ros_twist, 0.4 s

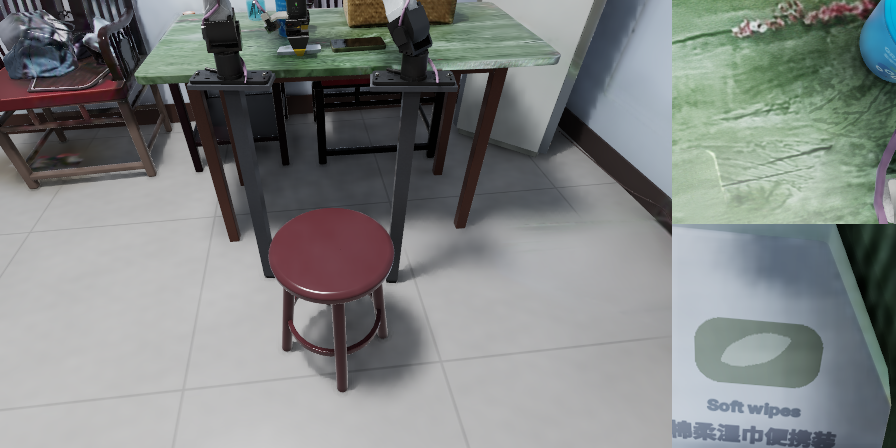R 247 86 14, 0 -1 -100, 99 13 -1, 93. L 280 268 314, 47 -2 -88, -2 -100 1, 94. Camera -982 -116 427, 73 7 -68, 7 -100 -2

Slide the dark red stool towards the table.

right_twist: {linear: {x: -0.069, y: -0.029, z: 0.125}, angular: {x: -0.02, y: 0.05, z: 0.19}}
right_gripper: {position: 0.094}
left_twist: {linear: {x: 0.000, y: 0.000, z: 0.000}, angular: {x: 0.00, y: 0.00, z: 0.00}}
left_gripper: {position: 0.094}
